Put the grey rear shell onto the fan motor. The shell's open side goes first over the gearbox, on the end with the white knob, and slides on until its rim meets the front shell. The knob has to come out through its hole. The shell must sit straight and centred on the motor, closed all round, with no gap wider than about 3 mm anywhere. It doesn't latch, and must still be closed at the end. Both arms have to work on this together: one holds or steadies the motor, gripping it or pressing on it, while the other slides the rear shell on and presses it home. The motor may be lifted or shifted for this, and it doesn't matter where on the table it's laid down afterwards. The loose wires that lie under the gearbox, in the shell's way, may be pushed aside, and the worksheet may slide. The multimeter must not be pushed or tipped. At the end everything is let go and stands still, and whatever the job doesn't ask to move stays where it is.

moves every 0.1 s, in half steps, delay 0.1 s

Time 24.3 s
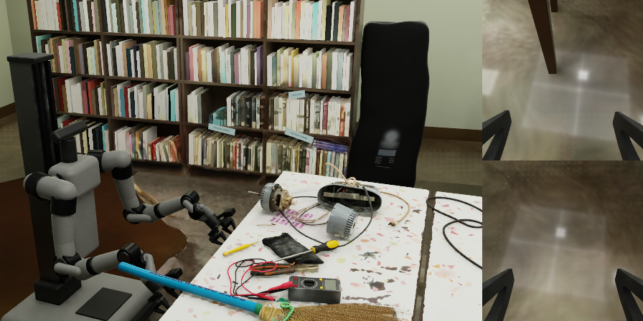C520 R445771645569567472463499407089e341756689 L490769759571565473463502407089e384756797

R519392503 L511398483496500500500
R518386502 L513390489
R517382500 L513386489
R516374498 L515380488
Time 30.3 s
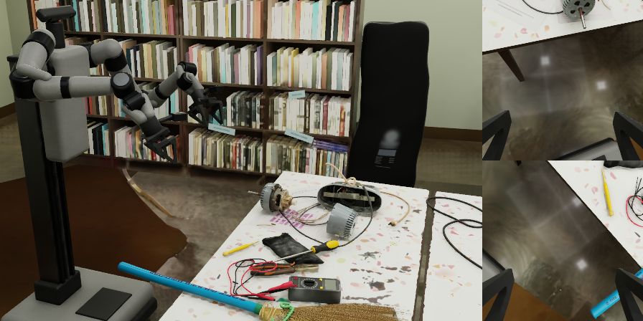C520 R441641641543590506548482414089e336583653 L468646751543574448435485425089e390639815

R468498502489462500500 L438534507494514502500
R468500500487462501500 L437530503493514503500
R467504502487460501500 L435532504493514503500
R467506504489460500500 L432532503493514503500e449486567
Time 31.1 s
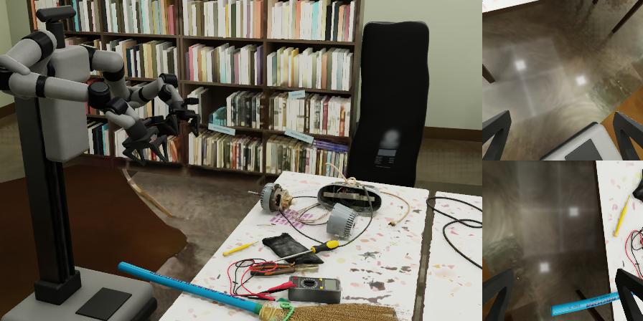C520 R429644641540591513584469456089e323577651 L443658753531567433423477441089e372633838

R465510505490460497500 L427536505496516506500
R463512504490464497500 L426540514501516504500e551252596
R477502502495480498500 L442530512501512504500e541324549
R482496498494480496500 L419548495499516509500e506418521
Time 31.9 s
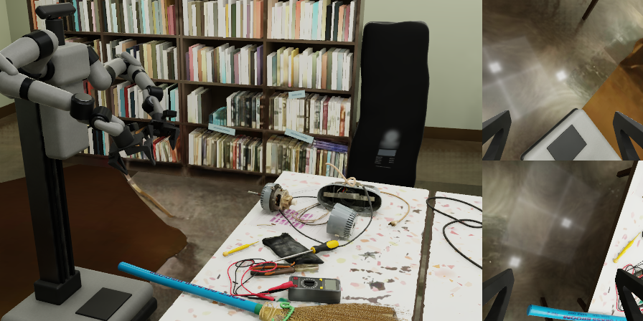C520 R419649643537591520593463497089e318574651 L421669754516564425415471457089e368606856

R484496502495476493500 L448514503495508504500
R490490506498482494500 L458502502496506501500
R495484510500484494500 L470496499496506500500
R497486508500486494500 L474500499
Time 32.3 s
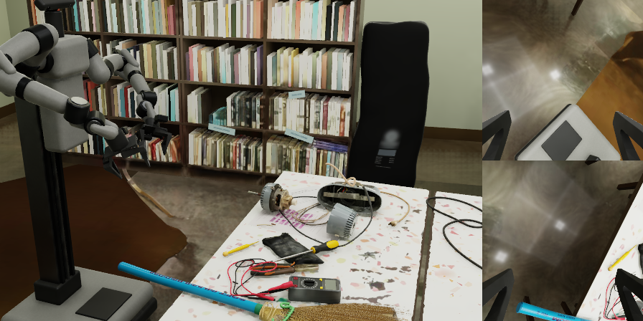C520 R415650642536591522592461510089e318572650 L412674754511563423414468462089e366603856

R498492505499488496500 L480500499496502500500
R498494505499490496500 L483498500
R503492507500494496500 L491496499498502501500
R502492506e497502499 L494496500
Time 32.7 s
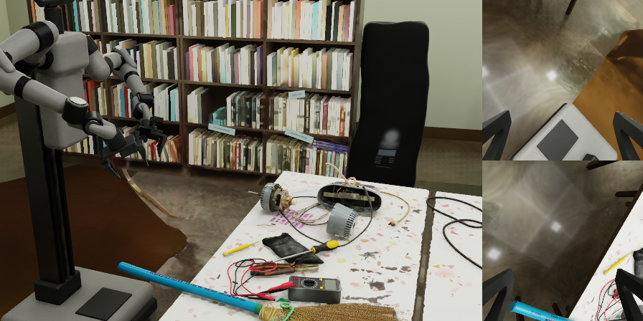C520 R414650643536591523590460517089e319570650 L407675754509561422413466464089e363602856

R502490506501494497500 L494498500e489502500
R497496508501492497500 L490502502
R494498507500494500500 L487502501498502501500
R498496505500496500500 L493498498
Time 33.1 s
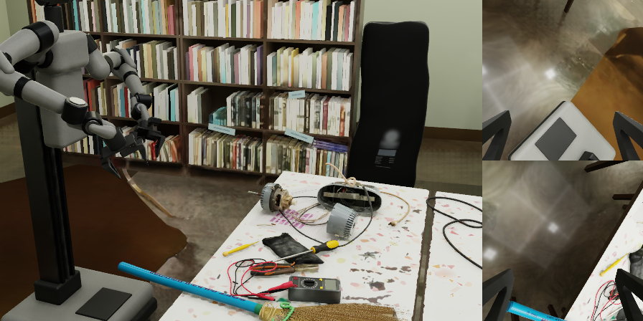C520 R414650643536590524589459519089e318571650 L405676755508562422413466465089e363601856

R501492504 L497498499
R501492504 L500496500
R501492504 L500496500
R501492504 L500496500
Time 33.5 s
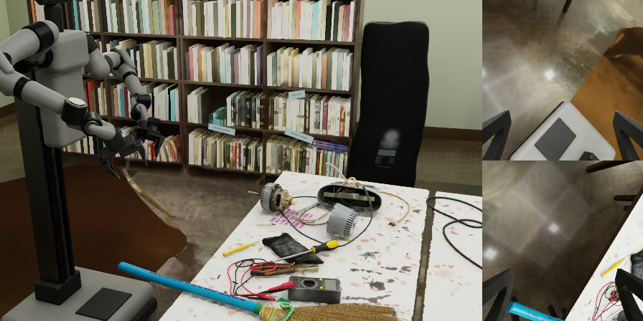C520 R413650643536590524589459520089e318571650 L405676754507561421412466466089e362602856

R501492504
R502492506
R504492505 L499496498
R503494503 L499496498
R501494504
R501494504
R501494504
R503494503
R503492503
R501494504
R501494504 B504496504
R503492503 B507493507
R503492501 B511490509
R503494503 B514488510
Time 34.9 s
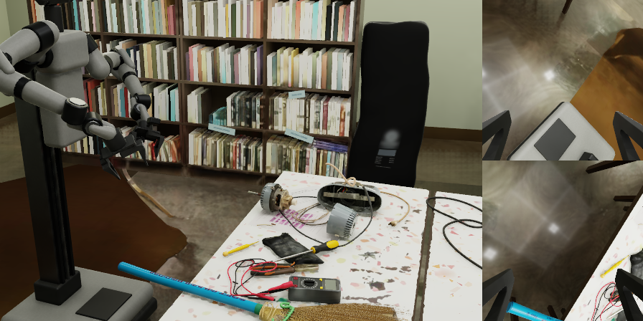C520 R414650642536590525589459521089e320571648 L405676754508561421413466465089e362602855

R501494504 B515487511
R501494504 B515487511
R503494503 B515487510
R503494503 B514487510
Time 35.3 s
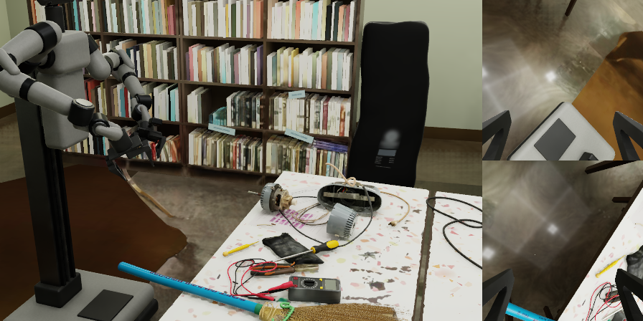C520 R419650640535590525588459523089e324571645 L407676752509561421413466463089e362602852

R501494504 B514487510
R501494504 B514487511
R503492503 B515487511
R503492503 B515487511
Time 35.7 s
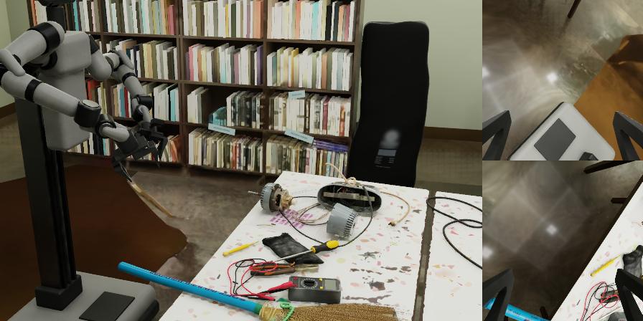C520 R424650638535590526588459525089e329571640 L409676749511561421414466461089e362602849

R503494503 B515487511
R503494503 B514486510
R503494503 B514486510
R501494504 B514486510
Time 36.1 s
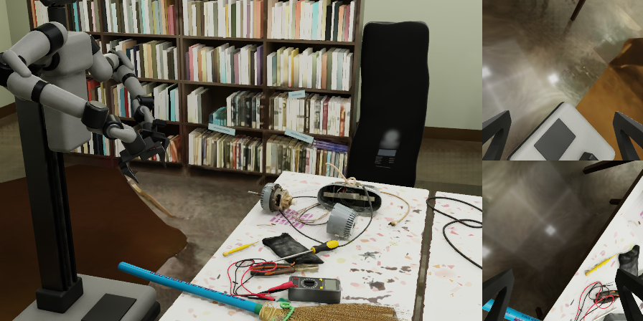C520 R429650636534590527587459527089e334571636 L412676747513561422415466459089e362602845

R501494504 B515487511
R503492503 B515487511
R503494503 B515487511
R501494504 B515487511
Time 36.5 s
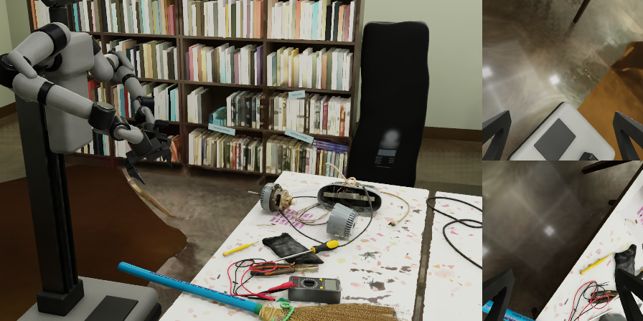C520 R434650634533590528586459529089e339571631 L414676744515561422416466457089e362602841

R501494504 B514487510
R503492503 B514487510
R503492503 B514487510
R503494503 B515487511
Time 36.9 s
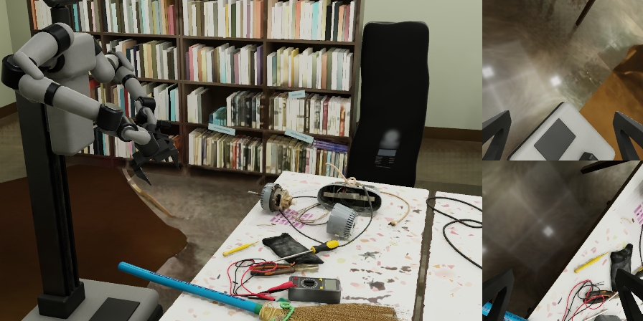C520 R439650632533590528586459531089e344571628 L417676742517561422417466456089e362602838

R503494503 B515487511
R501494504 B515487511
R501494504 B514486511
R503494503 B514486510
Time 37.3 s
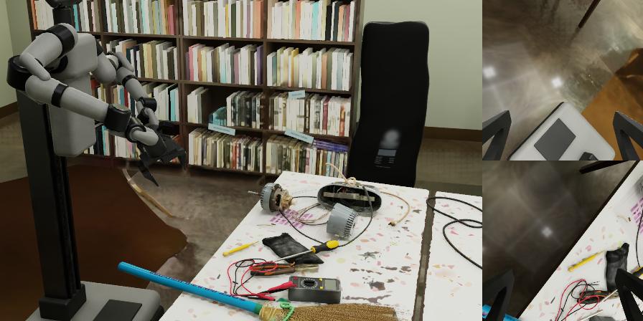C520 R445650630532590529585459533089e350571623 L420676739519561423418466453089e363602834

R503494503 B514486510
R501494504 B515487510
R501494504 B515487511
R503494503 B515487511
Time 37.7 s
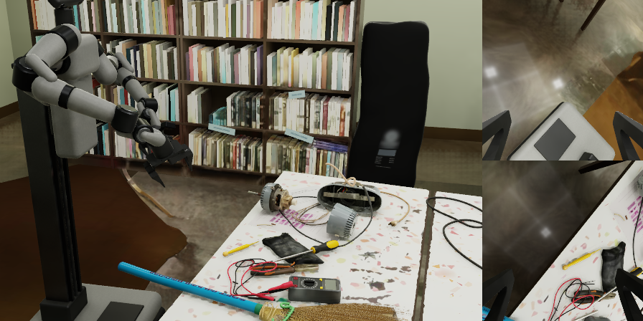C520 R450650629531590530584459535089e355571620 L422676737520561423419466451089e363602831

R503494504 B514487511
R501494504 B514487510
R501494504 B514487510
R503492504 B514487510
